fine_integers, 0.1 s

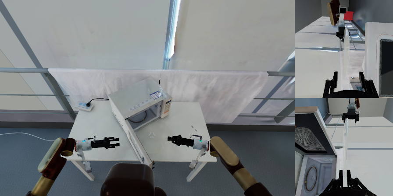R 377 -185 333, 24 97 -9, 2 9 100, 8. L 345 125 347, 15 -99 -7, -6 6 -100, 52. Camera -52 -39 1168, 68 -1 -74, 0 -100 2
37706,-18509,33318,2690,21910,19954,845,34487,12484,34729,-2312,22394,-20888,5161

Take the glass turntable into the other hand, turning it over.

34324,-14144,34208,949,22718,20843,0,33354,10697,34332,-711,22973,-21104,5148
